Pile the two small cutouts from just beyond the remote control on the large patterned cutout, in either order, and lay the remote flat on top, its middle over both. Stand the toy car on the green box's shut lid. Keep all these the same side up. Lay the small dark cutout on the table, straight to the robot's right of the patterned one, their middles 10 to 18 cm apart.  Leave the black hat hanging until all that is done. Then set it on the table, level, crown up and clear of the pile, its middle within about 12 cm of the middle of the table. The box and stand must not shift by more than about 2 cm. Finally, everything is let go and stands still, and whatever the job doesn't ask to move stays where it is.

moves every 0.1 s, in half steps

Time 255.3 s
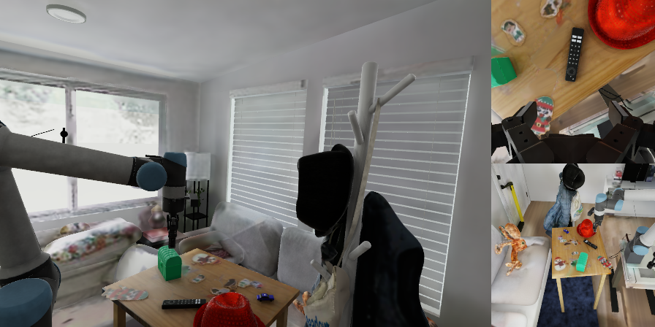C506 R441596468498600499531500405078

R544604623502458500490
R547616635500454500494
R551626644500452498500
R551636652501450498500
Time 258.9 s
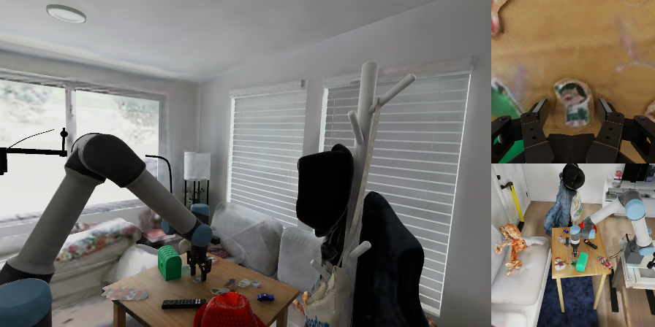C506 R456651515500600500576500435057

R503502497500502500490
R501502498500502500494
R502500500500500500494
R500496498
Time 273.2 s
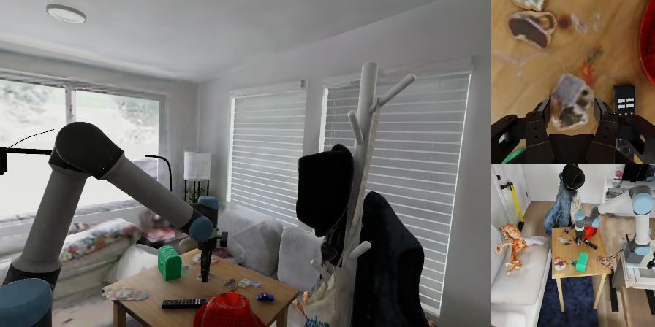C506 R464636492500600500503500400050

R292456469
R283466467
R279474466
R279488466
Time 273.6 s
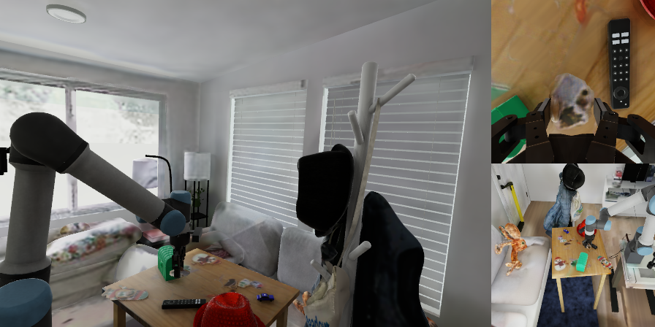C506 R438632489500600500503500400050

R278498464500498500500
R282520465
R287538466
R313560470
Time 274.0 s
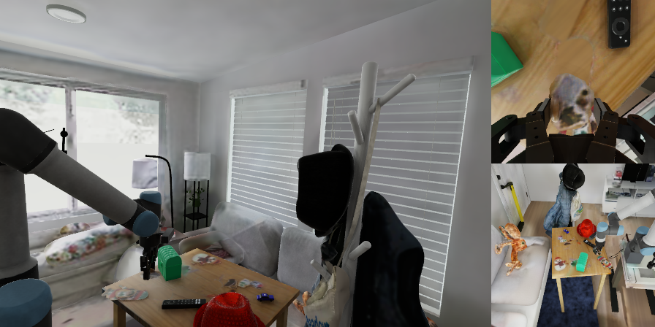C506 R412634485500600499504499400050

R336578474
R382580481
R418580486
R450566492
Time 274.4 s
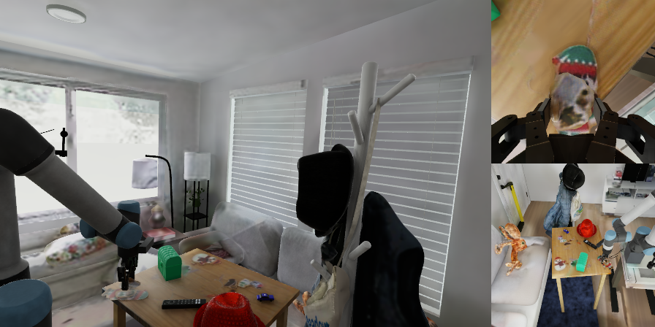C506 R396643482500600500504500400050

R474554494
R487536497
R494520500
R498510499
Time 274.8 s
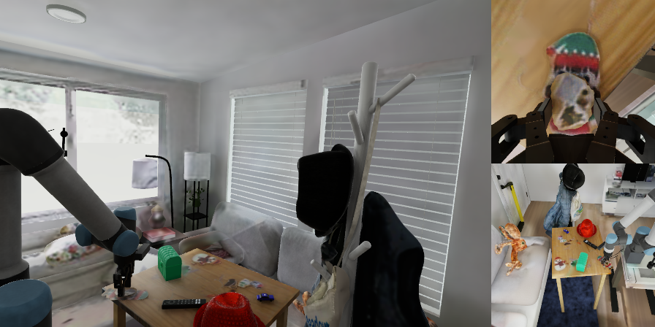C506 R393648482500600500504500400050

R500504500
hold
hold
hold
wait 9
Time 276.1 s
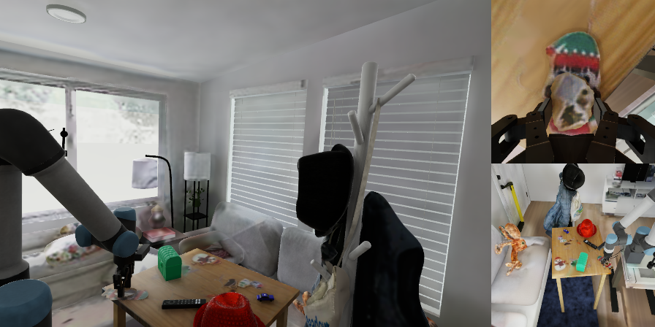C506 R393649482500600500504500400050

R500500500500500500511
R500500500500500500511
R500494500500500500511
R500490500500500500511
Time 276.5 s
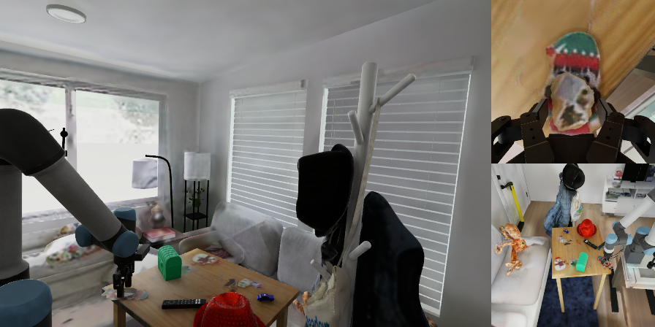C506 R393649482500600500504500400060

R504468499
R510446499
R547422492
R585404484500496500500
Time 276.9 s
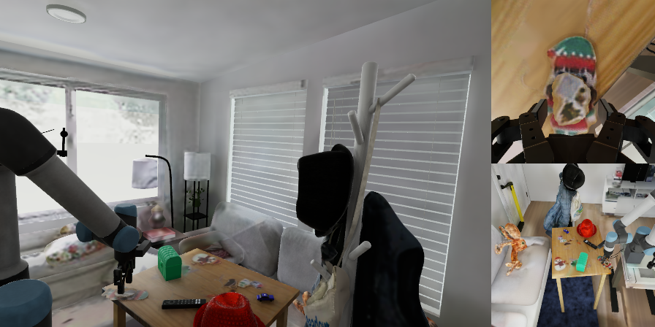C506 R395644481500600499504499400061

R632414474500494500500
R667428467502492500500
R693454463502490500500
R708476459502490500500
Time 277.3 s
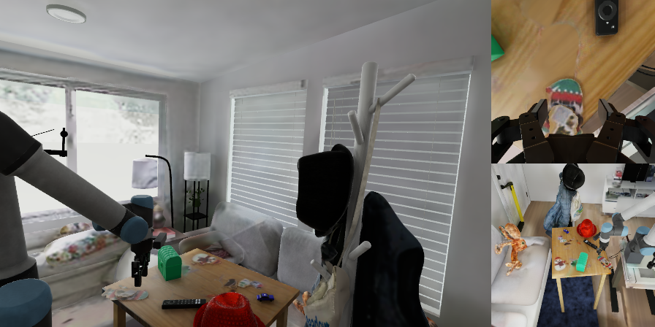C506 R413635478500600500507500400061

R710496458500490500500
R708510457500490500500
R686516460500490500500
R665520466500492500500
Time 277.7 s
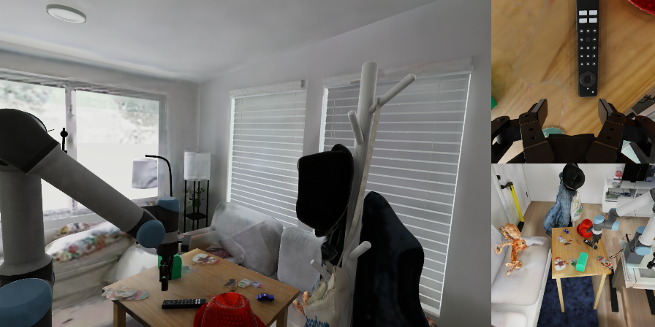C506 R437635473500600500511500401061

R627516473
R596512481
R563508488
R538504494
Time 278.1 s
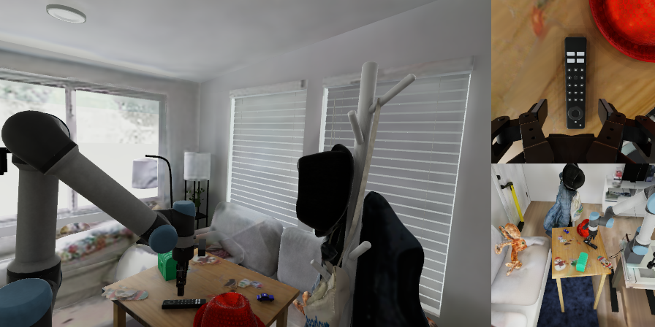C506 R450637470500600500513500401061

R522502498
R512500499
R506500500
R504500501
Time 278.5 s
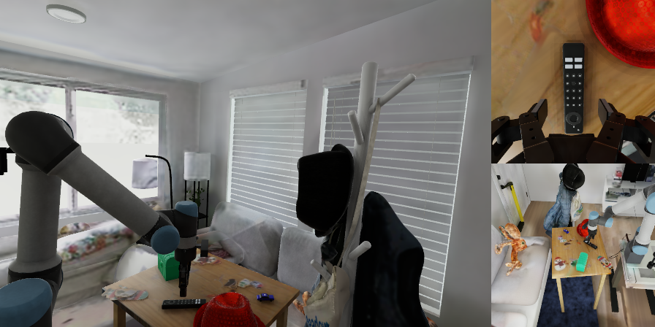C506 R452637470500600500513500401061

R504500501
hold
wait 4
R498514499
R498526499
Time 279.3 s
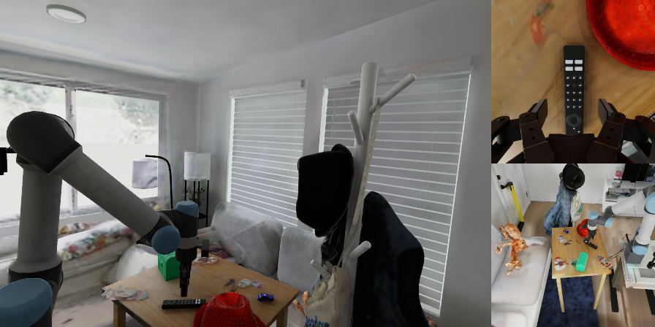C506 R452637470500600500513500401061

R498548499
R497568497
R495568497
R495562497
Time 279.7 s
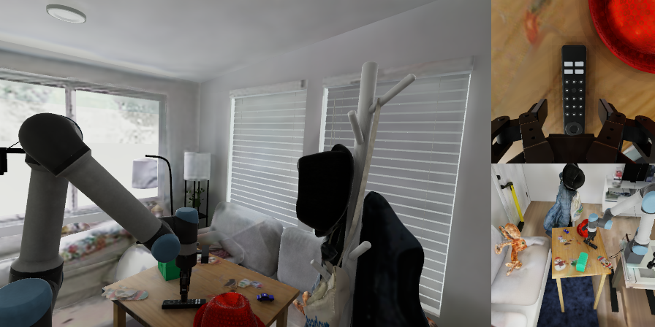C506 R452644470500600500513500401061

R495544497500500500460
R495530497500500500460
R495518497500500500460
R495510497
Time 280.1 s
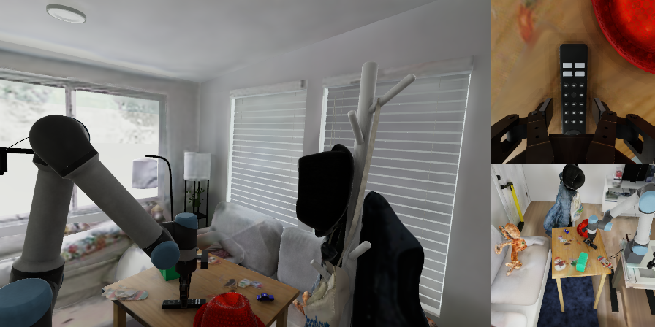C506 R452648470501600500513500401040

R496506499500500502460
R496504499499500502467
R495490497499500502470
R495480497499500502470
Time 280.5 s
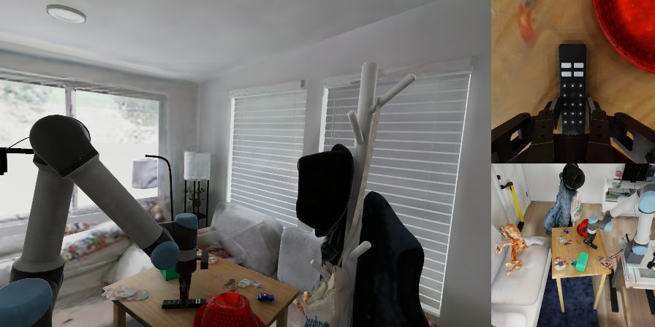C506 R452648470500600500513500401030

R495458497500500502470
R498438499
R498438500
R498442500
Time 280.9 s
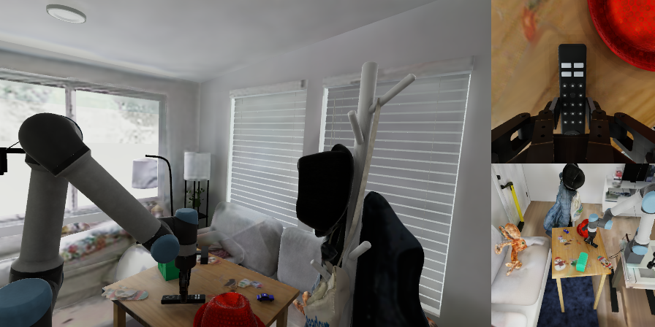C506 R452642469500600500513500401030

R498458500
R500472500
R500482502
R500488502
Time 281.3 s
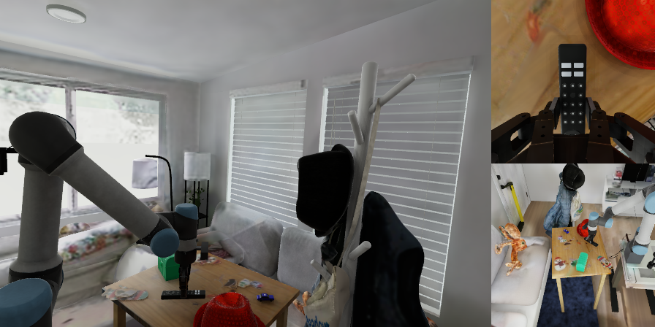C506 R452639469500600500513500401030

R500492502
R500494502
R500494502
R500496502
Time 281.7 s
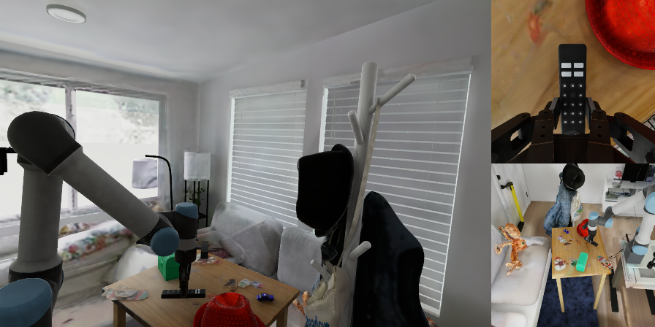C506 R452638469500600500513500401030

hold
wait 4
R489502505498502500490
R476500512498504500490
R442500525498514500490
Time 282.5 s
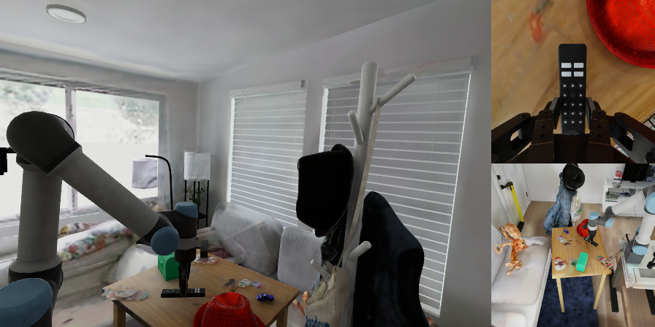C506 R451638470500600500512500401030

R412498537500522500490
R371496544500534500490
R338496546500544500490
R313496544500552500490
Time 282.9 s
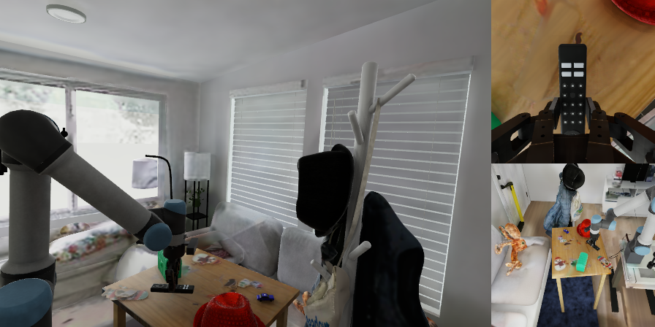C506 R438637475500600500499500400030

R299496537500556500490
R293502531498558500490
R291506523498558500490
R309518518498548500490
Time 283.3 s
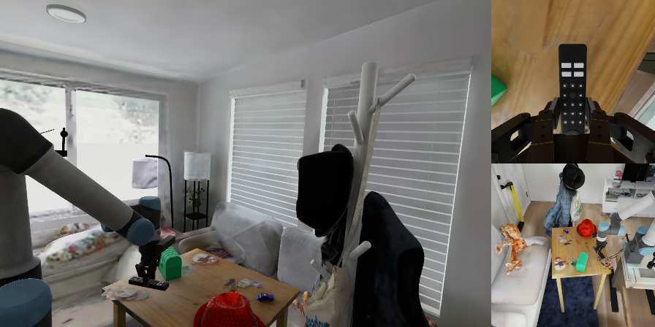C506 R414637480500600500476500403030

R326528514498538500490
R370538507500524500490
R406546504500514500490
R442546500500506500490
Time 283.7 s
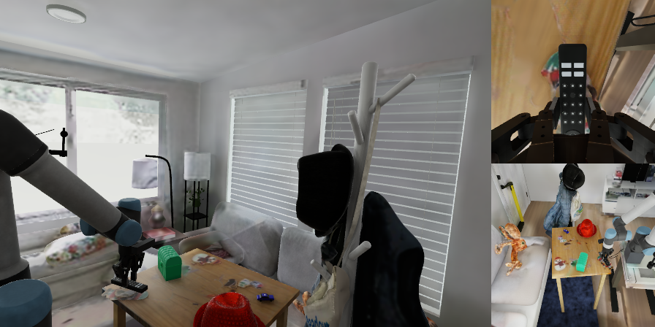C506 R397640482500600500464500407030

R467544500
R481532499
R489522499
R493514498
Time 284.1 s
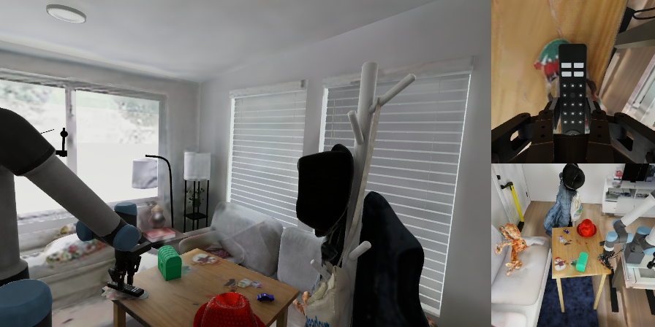C506 R394644482500600500463500407030

R495510497
R495508497
R497506497
R497504497
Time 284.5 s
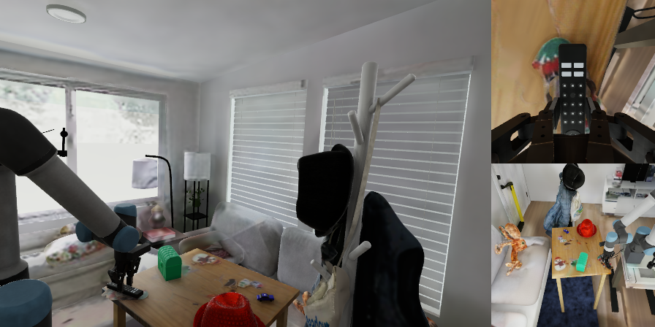C506 R394645482500600500463500407030

hold
hold
hold
hold
hold
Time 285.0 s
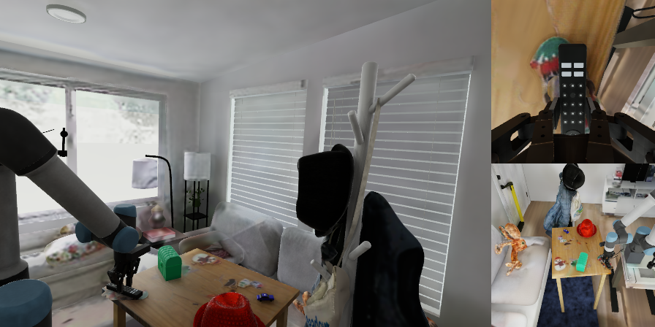C506 R393645481500600500463500407030

R500498502500500500524
R500498502500500500524
R500494502500500500524
R500488502500500500524
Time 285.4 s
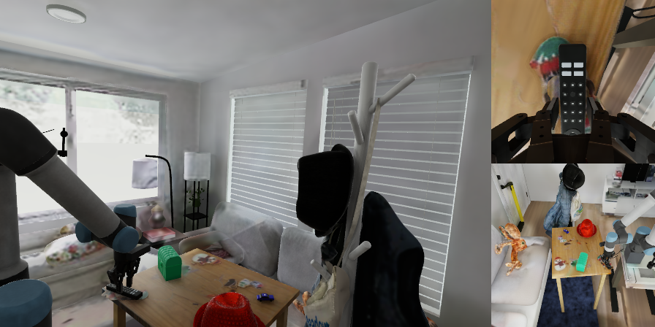C506 R393645481500600500463500407042

R513470501500500500519
R523452502
R571442502500498500500
R615436504500494500500
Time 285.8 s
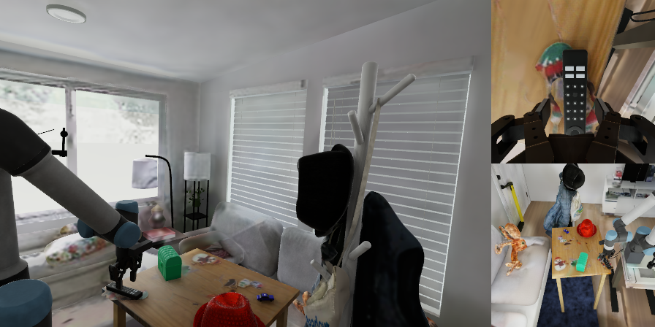C506 R396641482500600499464499407054

R660442504502488500500
R691448505502484500500
R710458504502480500500
R720468503500478500500
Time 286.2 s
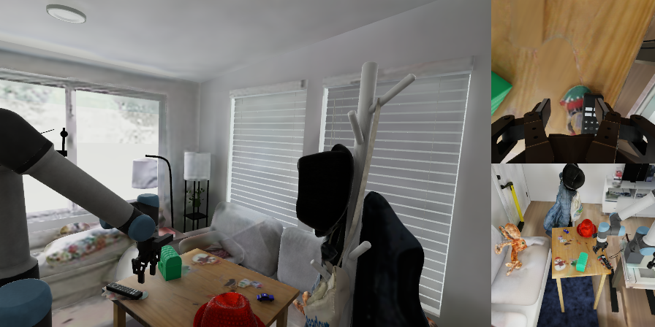C506 R417634482500600500470500405054

R726476502500478500500
R729482501500476500500
R731488500500476500500
R731492500500476500500
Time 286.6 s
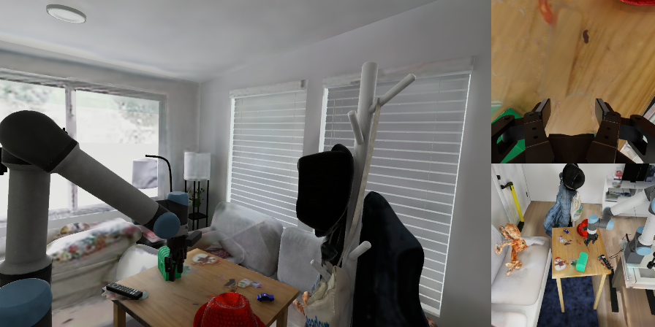C506 R444632483500600500479500402054

R731496500500476500500
R731500500500476500500
R731504500500476500500
R731508500500476500500
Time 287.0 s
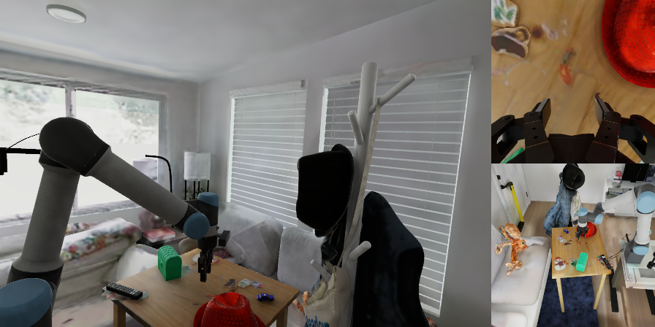C506 R471631484500600500490500401054

R731512500500476500500
R729514499500478500500
R725520500500478500500
R719524499500480500500
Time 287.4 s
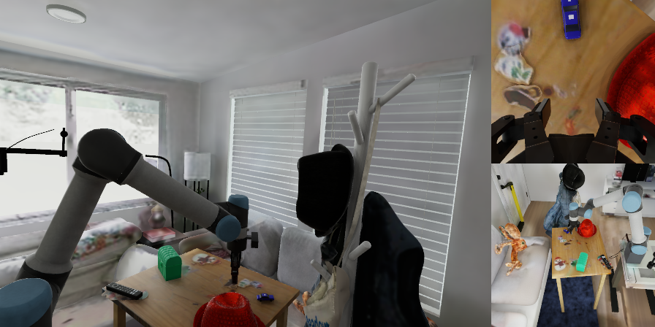C506 R499632485500600500500500400054

R694528498500484500500
R671530497498488500500
R631528497498494500500
R598524497
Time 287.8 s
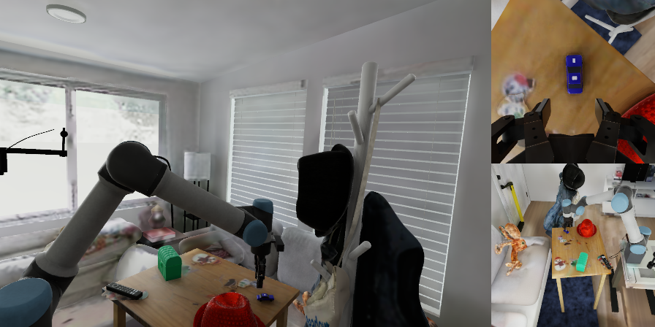C506 R519635485500600500505500400054

R563518496
R538514496
R521510495
R511506495
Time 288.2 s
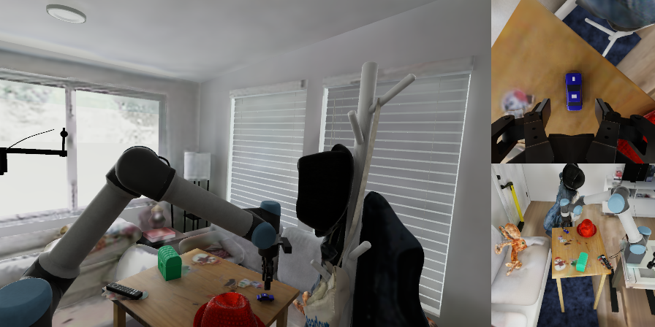C506 R525637485500600500506500400054

R507506494
R505504495
R505504495
R503502497
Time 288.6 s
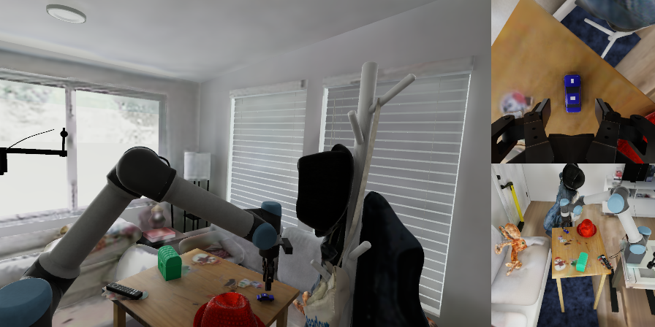C506 R526637485500600500506500400054

hold
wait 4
R496514501502498500500
R493528504502496500500
R491550504
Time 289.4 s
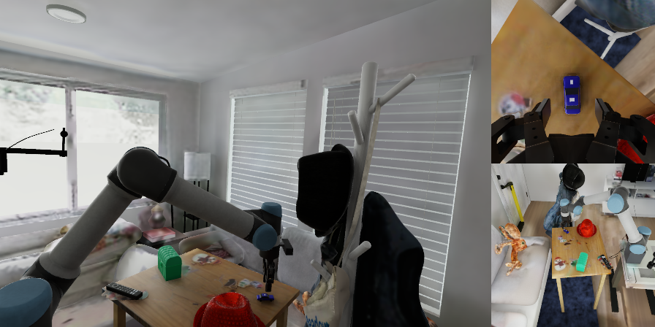C506 R526638484500600500506500400054

R491570504502494500500
R491570504
R493564504
R493546504500498500460
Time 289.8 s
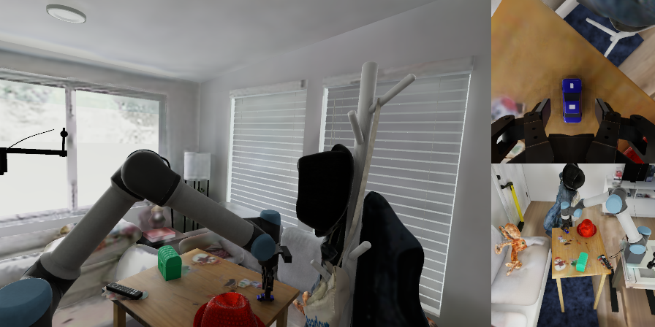C506 R525646484500600500508500400054

R495530503500498500460
R495518503500498500460
R495512503
R495508503500498500460
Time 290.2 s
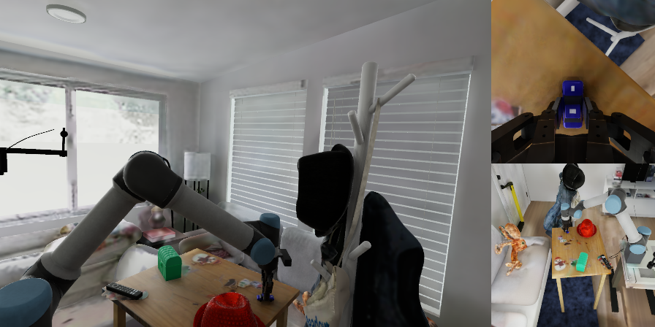C506 R525648484500600500508500400025

R495506503500500500474
R495494503500500502476
R494484501500500502476
R494462501500500502476
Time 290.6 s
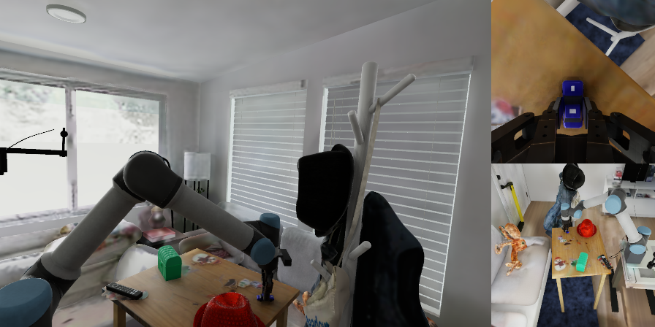C506 R525648484500600500508500400024

R495440503
R497434503
R499436504
R499452504
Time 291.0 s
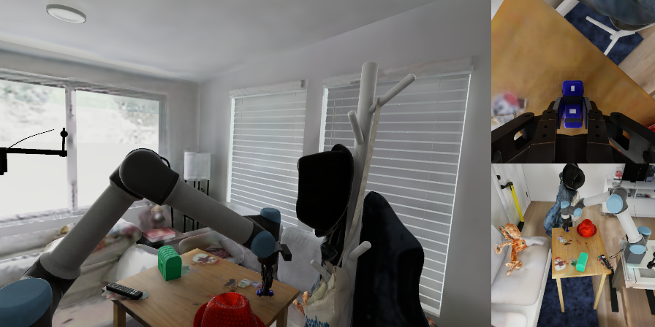C506 R524643484499600500508500400024

R501466504
R501476504
R501482504
R501484504
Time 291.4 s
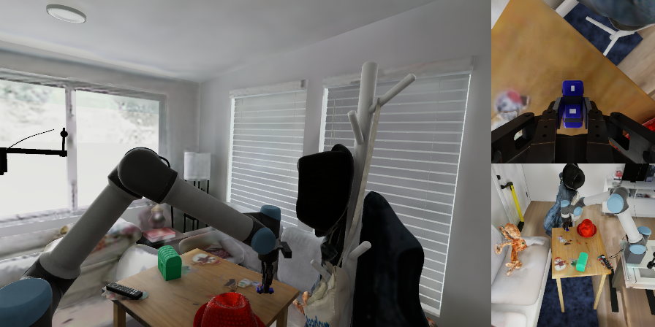C506 R524641484499600500508500400024

R501486504
R501488504
R501490504
R500494502
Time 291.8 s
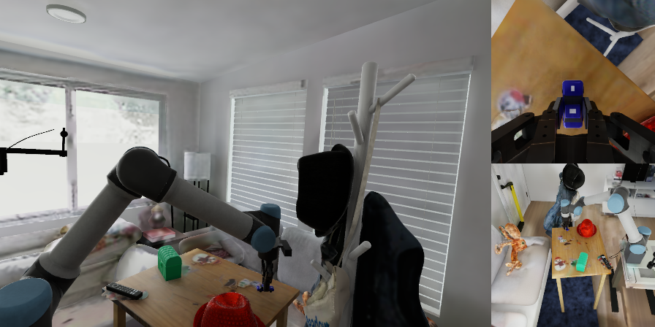C506 R525639485500600501508501400024

hold
hold
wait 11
R487502505500504500490
R473500509500510500490
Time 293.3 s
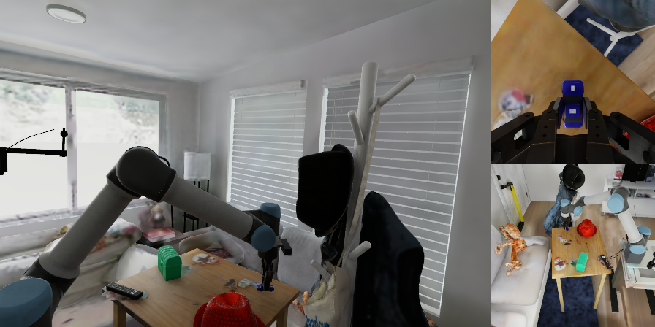C506 R524639485500600501508501400024

R438490524500526500490
R404478537500540500490
R367464553500556500490
R338452562500566498490
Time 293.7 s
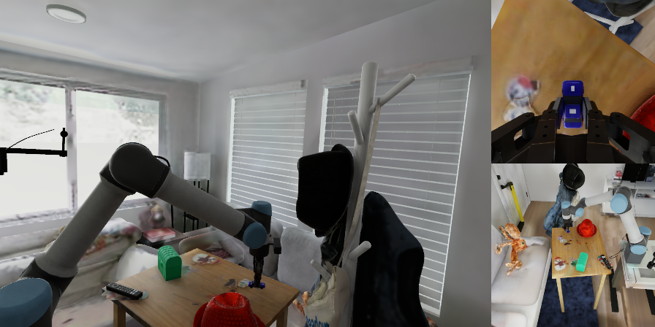C506 R514637489499600500493500400024

R320444569500570498490
R308440572500574498490
R305438575500572498490
R301436576500572500490
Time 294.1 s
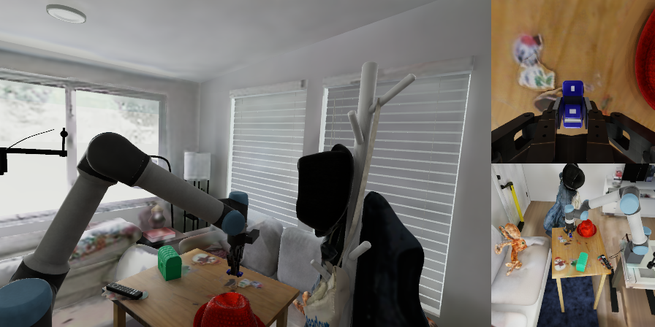C506 R492631498500600500463500407024

R301436576500572500490
R298436575500570500490
R298438575500568500490
R296440575500568500490
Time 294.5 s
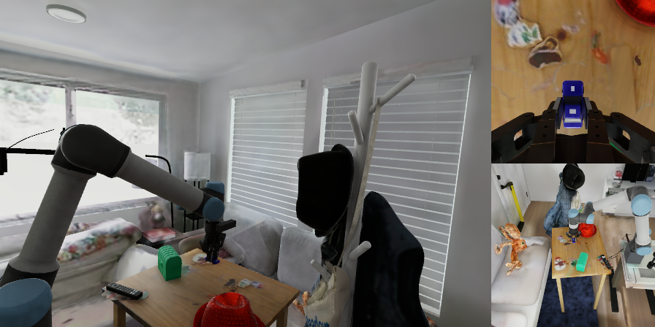C506 R468624507500600500438500422024

R296444575500564500490
R294448576500564500490
R298456573500554500490
R302464572500548500490
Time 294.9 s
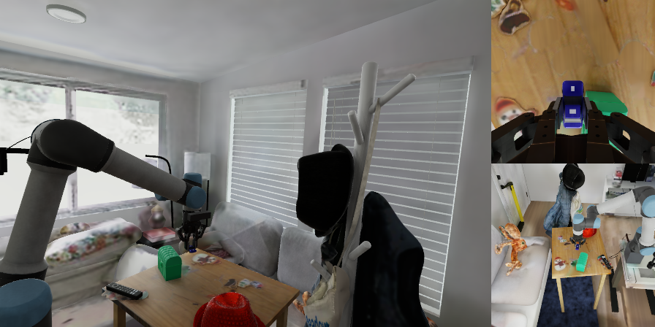C506 R444618517500600500420500440024

R328486561500532500490
R350504553500520500490
R395526535500512500490
R433544521
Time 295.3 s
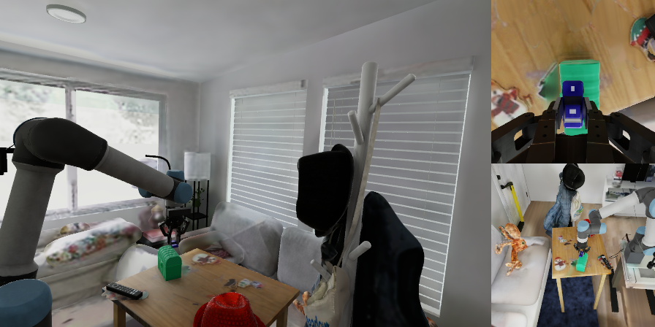C506 R426618524500600500414500450024

R462546512
R481546505
R490532502
R494522500
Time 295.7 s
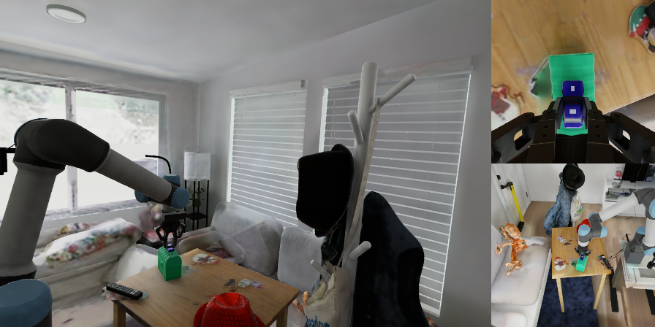C506 R422623525500600500413500451024

R496512499
R498508499
R498504500
hold
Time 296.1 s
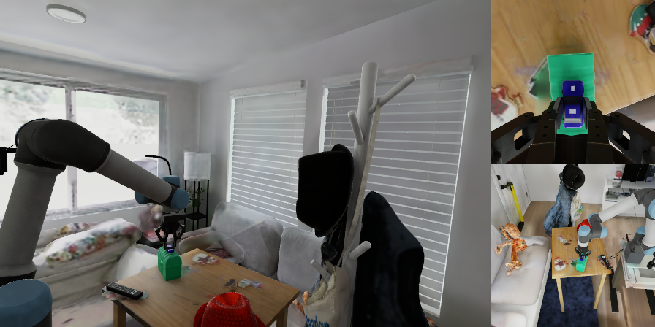C506 R422624525500600500413500451024

hold
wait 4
R500500500500500500522
R500500500500500500522
R500496500500500500522
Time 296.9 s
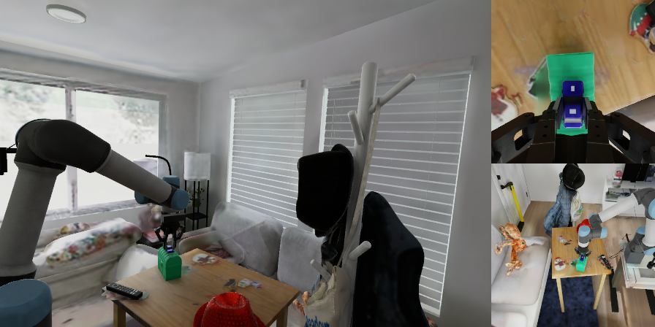C506 R422624525500600500413500451026

R500492500500500500522
R508472498500500500517
R514452497
R540446488500478498500
